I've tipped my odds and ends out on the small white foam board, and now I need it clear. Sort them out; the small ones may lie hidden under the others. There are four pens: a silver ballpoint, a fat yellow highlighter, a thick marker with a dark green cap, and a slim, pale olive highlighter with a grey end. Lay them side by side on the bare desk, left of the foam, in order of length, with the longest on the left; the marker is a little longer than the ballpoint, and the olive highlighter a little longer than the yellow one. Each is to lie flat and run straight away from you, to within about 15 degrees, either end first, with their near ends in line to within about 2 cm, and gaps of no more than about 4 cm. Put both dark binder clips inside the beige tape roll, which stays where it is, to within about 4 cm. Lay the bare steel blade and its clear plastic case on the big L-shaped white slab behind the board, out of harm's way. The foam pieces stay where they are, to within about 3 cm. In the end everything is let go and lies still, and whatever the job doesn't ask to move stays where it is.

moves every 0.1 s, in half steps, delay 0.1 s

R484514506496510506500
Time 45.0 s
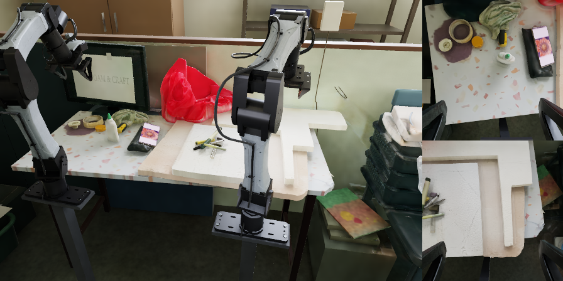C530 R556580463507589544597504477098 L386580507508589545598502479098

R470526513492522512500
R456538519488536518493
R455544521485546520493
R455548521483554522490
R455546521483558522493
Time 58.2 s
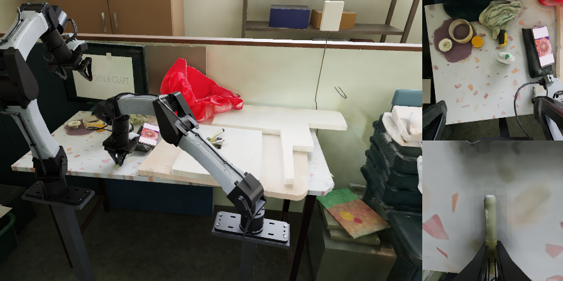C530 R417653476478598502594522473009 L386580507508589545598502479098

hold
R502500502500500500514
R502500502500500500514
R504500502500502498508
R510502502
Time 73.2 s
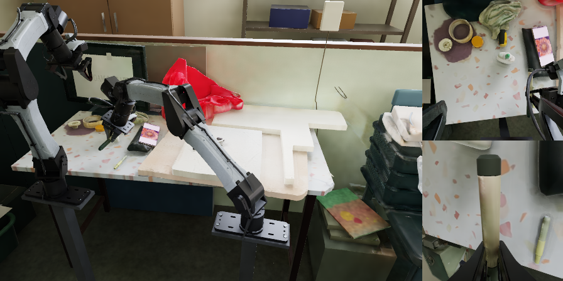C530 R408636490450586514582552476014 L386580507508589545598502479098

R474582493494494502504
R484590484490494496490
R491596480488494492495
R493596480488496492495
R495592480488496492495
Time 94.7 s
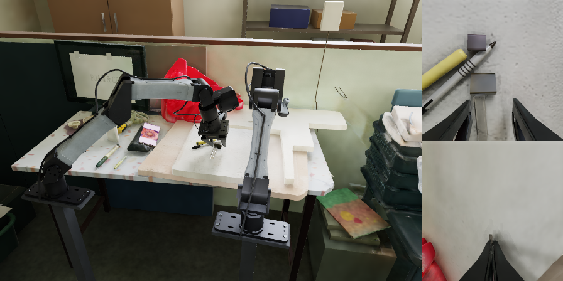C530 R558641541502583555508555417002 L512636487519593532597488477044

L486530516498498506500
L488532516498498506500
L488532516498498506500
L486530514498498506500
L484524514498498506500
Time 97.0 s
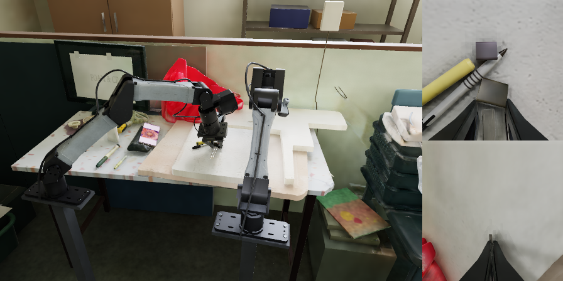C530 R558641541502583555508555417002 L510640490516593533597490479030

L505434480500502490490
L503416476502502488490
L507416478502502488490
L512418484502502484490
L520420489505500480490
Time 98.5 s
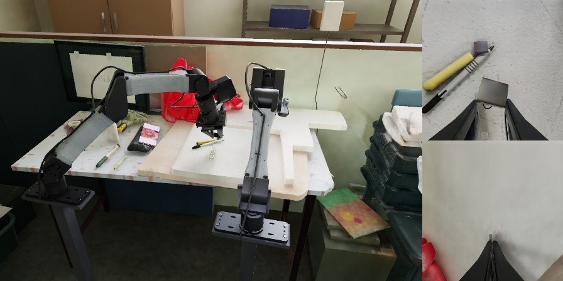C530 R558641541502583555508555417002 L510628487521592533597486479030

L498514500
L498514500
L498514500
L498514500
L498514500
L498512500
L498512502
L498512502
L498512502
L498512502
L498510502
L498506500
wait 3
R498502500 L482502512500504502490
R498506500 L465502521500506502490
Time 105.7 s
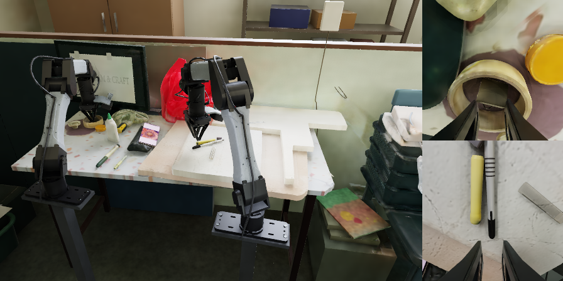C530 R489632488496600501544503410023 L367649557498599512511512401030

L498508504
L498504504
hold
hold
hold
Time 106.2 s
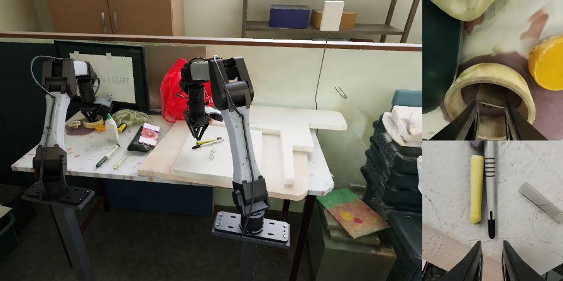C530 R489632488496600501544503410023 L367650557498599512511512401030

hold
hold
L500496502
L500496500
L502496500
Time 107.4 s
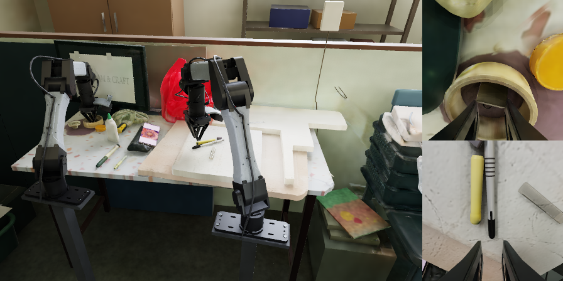C530 R489632488496600501544503410023 L367651557499599513511513401030

L502494500
L502494500
L502496502
L500496502
L500496502
L500494502
L500496502
L500496502
L500496502
L500496502
R500510496 L500496502
R498522492498498498500 L500496502
R500532488 L498496502
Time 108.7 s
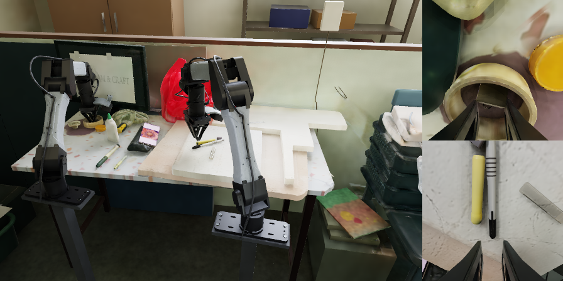C530 R488632488495600503544505411023 L367651557500599513511513401030

R504542484494498496500 L498496502
R508544484494500496500 L498496502
R510542484494500496500 L500496502
R510534482494500496500 L500496502
R510532484492500496500 L498496502
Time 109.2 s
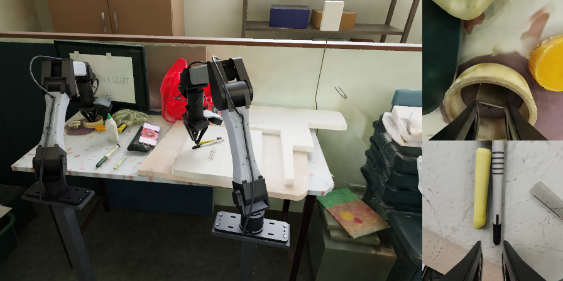C530 R487636488495600503545505411023 L367651557500599513511513401030

R508532486494500496500 L498496502
R508532486494500496500 L498496502
R510534482492500496500 L498496502
R510534484492500496500 L500496502
R508534486494500496500 L500496502
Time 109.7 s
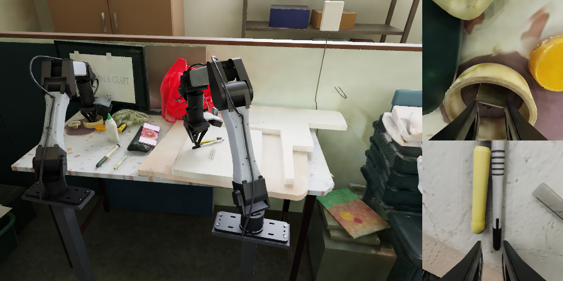C530 R487638488494600504545506411023 L367651557500599513511513401030

R508534486494500496500 L498496502
R510532484492500496500 L498498502
R510528484492500496500
R510526484492500496500
R510526484492500496500
R510526484492500496500
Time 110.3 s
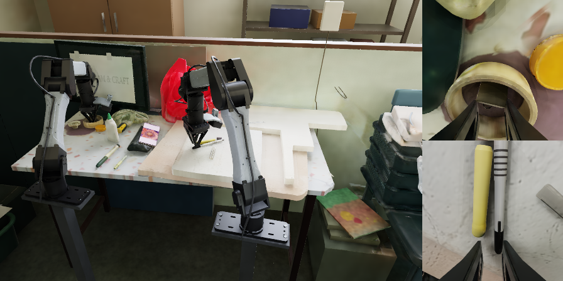C530 R488640488495600503545505411023 L367650557500599513511513401030

R508522488494500496500
R506516494
R504508496
R502504498
hold
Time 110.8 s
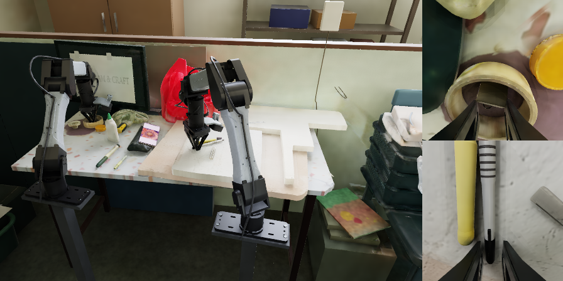C530 R488642487496600501545503411023 L367650557500599513511513401030

hold
R502500500500500500484
R502500500500500500484
R502500500500500500494
hold
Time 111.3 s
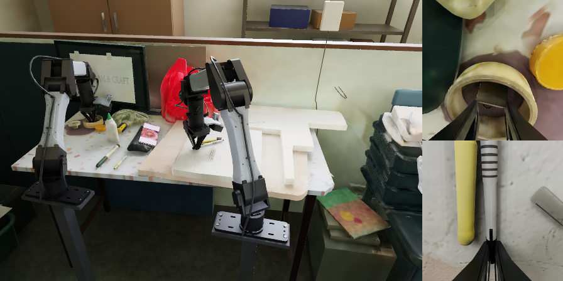C530 R488642487496600501545503411009 L367650557500599513511513401030

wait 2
R496492492
R490482484
R488462490504500502500
R484442498508500504500
R484428500508502504500
R484414510512502506500
R481420520516504508500
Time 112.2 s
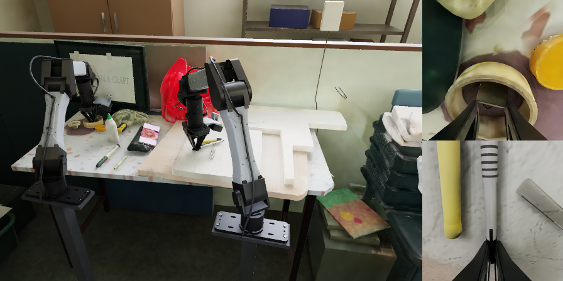C530 R488639484498600497546498411009 L367650557500599513511513401030

R483434520518502508500
R486446516516502508500
R488448514514502508500
R488448514514502508500
R488450514514502508500
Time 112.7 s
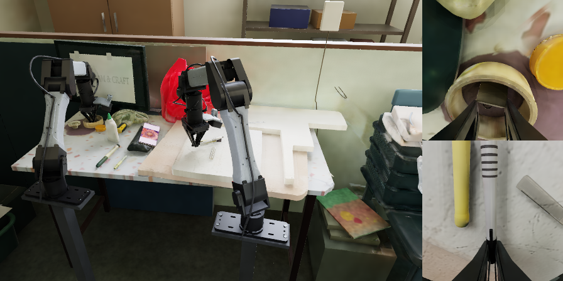C530 R487637485497600499546501411009 L367650557500599513511513401030

R488456512512502506500
R492472506508502504500
R496492502
hold
hold
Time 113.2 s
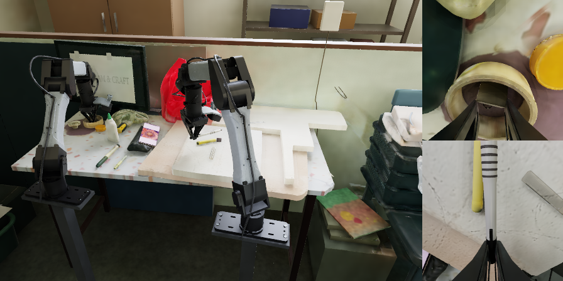C530 R486631486494600505544507411009 L367650557500599513511513401030

hold
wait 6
R478504495500494502500 L500500500498500502514
R456504493500488502500 L500500500500500502510
R430504486502480504500 L498488504502500502506
R416506488504476506500 L498480498502500500500
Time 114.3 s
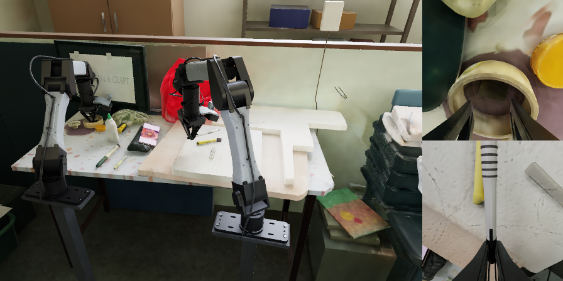C530 R481629485493600507549509413009 L367650558499599513511513402040

R414516486502476506500 L498458502508500500500
R412520488500476506500 L500440504512500502500
R412520488500474506500 L502428502514502502500
R410518488502474508500 L502428500514502502500
R410516488502472508500 L505436480500500500500
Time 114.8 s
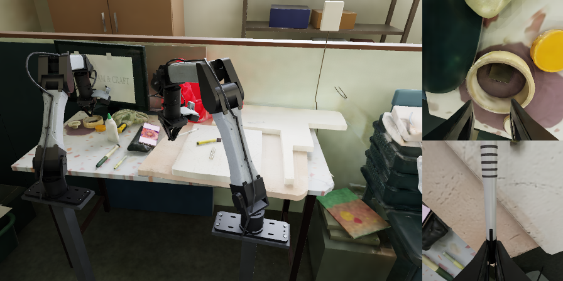C530 R463630482487599509562515423009 L367638558498598522511522403040

R412516488502472506500 L507444460488500500500
R410518488502472506500 L507450460484500498500
R412520488502472506500 L507450466486500500500
R410522488502470506500 L504470486494500500500
R410520488502470506500
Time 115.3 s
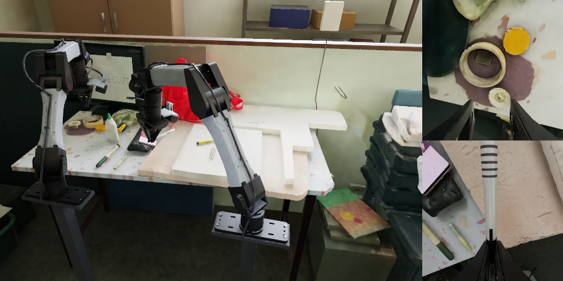C530 R445629479481598510573521435009 L367624550499599513512513402040

R410520486502470506500 L504518500
R412522484502470506500 L504518500
R414524482500470504500 L504518500
R414526482500470504500 L504518500
R414534484502470504500 L504518500
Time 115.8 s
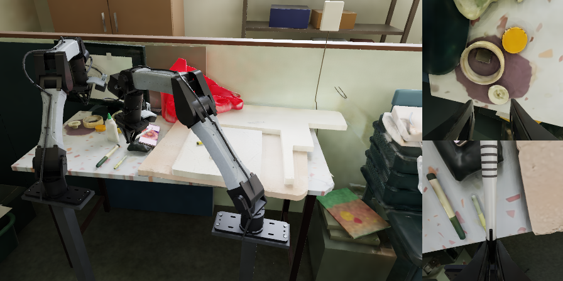C530 R427629477473596510582528450009 L367624550499599513512513402040

R416542482502470504500 L504518500
R426558484502470504500 L502516500
R434572486504470506500 L502516500
R456562493502476504500 L500516500
R478568491498478498500 L500512500
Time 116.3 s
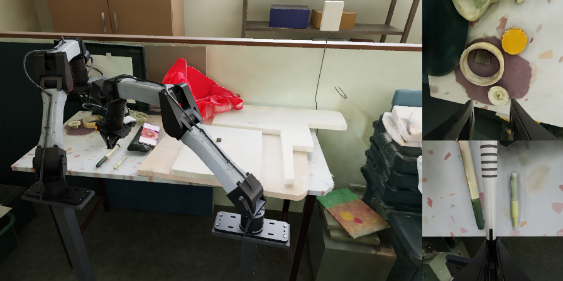C530 R411634475464593511587537467009 L368625550499599512512512401040

R490580492494482492500 L500506500
R492590494494482492500
R494586492494484492500
R496576490494486492500
R500570488494490492500
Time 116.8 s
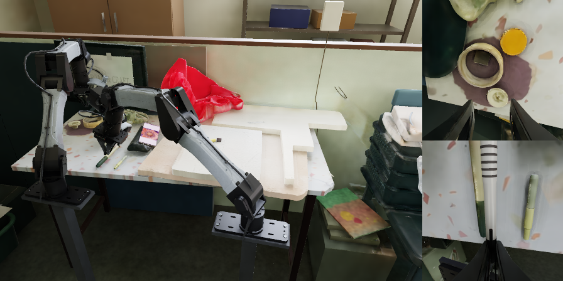C530 R408641476464593509589538473009 L368626550499599511512511401040

R500568490494492492500
R502568488492494492500
R502570488492494492500
R502568488492494492500
R504568486492494492500
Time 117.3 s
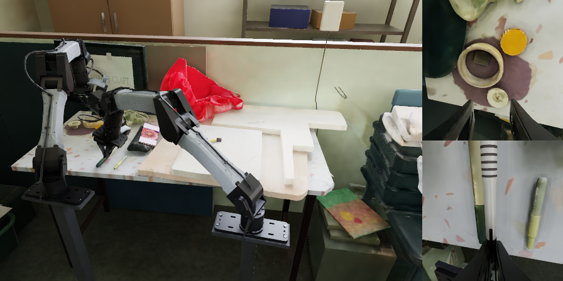C530 R407644477463592509589538474009 L368626550499599511512511401040

R506564486492494492500
R506558486492494492500
R506552486492494492500
R506552486492494492500
R506550486494496492500
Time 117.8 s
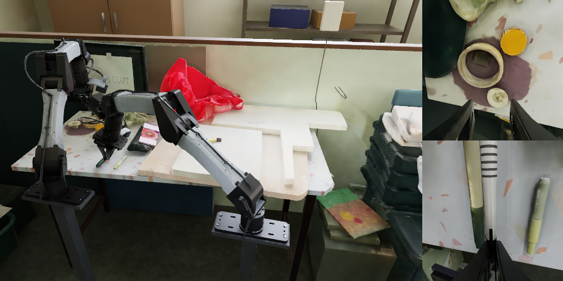C530 R407646476463593509589537474009 L368626550499599511512511401040

R506546488494496492500
R506540488494496494500
R504528492496496496500
R502512496
hold
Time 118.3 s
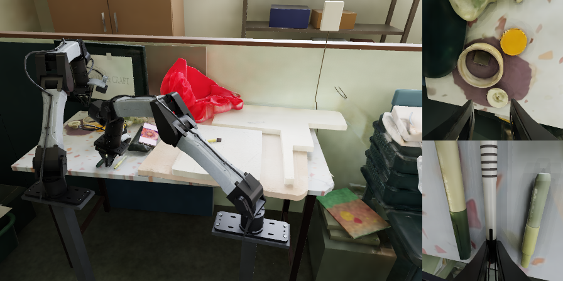C530 R408653475467594505591534475009 L368626550499599511512511401040

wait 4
R500498502
hold
R500498500500502500514
R500498500500502500514
R500498502500502500508
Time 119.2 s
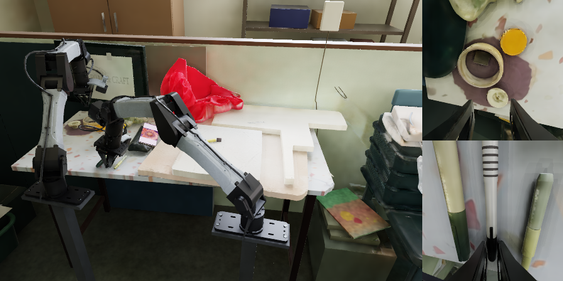C530 R407653475465594505590535476022 L368626550499599511512511401040

R506500500
R506500500
R506500500
R504488502
R502476502502500502500
R498454504506500506500
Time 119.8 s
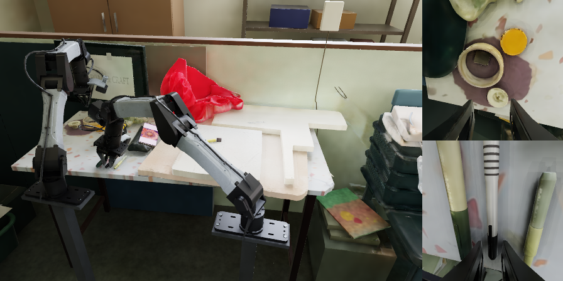C530 R408653474466594504591534476022 L368626550499599511512511401040

R496434506508500510500
R496412506510500512500
R496388506512500516500
R502372508512504514500
R512366508508508512500
